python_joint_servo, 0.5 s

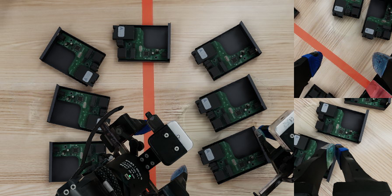R joints -11 60 -44 89 36 7 4, 205 -182 60, 53 46 -71, 65 -76 0, 0. L joints 17 -10 33 107 4 -19 48, 179 -27 87, 36 -48 -80, -80 -60 0, 73. Camera 152 -7 705, 17 1 -99, -1 -100 -1
right.servo_j([-0.195, 1.047, -0.763, 1.548, 0.636, 0.123, 0.073])
right.gripper.move(0.000)
left.servo_j([0.304, -0.175, 0.577, 1.867, 0.075, -0.326, 0.845])
left.gripper.move(0.073)

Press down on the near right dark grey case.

right.servo_j([-0.171, 0.990, -0.776, 1.459, 0.600, 0.148, 0.105])
left.servo_j([0.297, -0.180, 0.578, 1.874, 0.068, -0.323, 0.839])
